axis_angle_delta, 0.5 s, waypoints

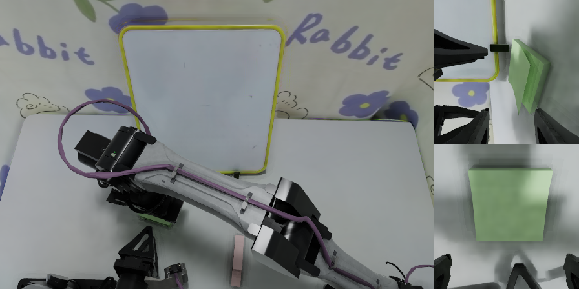R 179 148 74, -16 5 -99, -28 -96 -1, 90. L 118 151 57, 92 -14 -38, -38 2 -93, 36. Camera 53 7 728, 38 1 -92, 2 -100 0

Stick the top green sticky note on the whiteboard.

right position: -0.1 -0.2 -0.1; rotation: -0.75 0.60 -0.28 0.3
left position: 0.1 0.1 0.2; rotation: 0.69 -0.69 -0.22 0.9; gripper: 3.5
